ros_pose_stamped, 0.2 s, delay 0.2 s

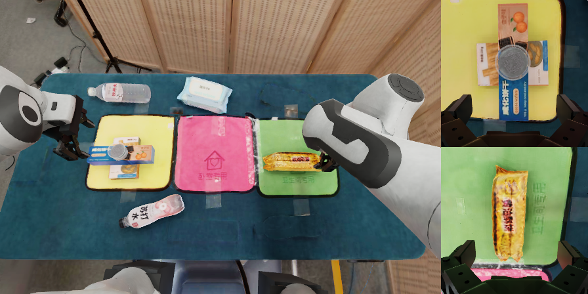R 438 -261 159, -1 14 -99, -99 -10 0, 85. L 400 396 190, 4 -19 -98, -99 -11 -2, 85. Camera 153 -4 850, 37 3 -93, 9 -100 0
right_pose: {position: {x: 0.4378, y: -0.2613, z: 0.1589}, orientation: {x: -0.741, y: 0.668, z: 0.051, w: 0.047}}
right_gripper: {position: 0.0850}
left_pose: {position: {x: 0.4000, y: 0.3964, z: 0.1903}, orientation: {x: 0.742, y: -0.663, z: 0.078, w: 0.058}}
left_gripper: {position: 0.0850}

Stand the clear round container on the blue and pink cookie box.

right_pose: {position: {x: 0.4378, y: -0.2614, z: 0.1589}, orientation: {x: -0.740, y: 0.669, z: 0.051, w: 0.047}}
left_pose: {position: {x: 0.3935, y: 0.4006, z: 0.2003}, orientation: {x: 0.746, y: -0.660, z: 0.064, w: 0.060}}
left_gripper: {position: 0.0845}
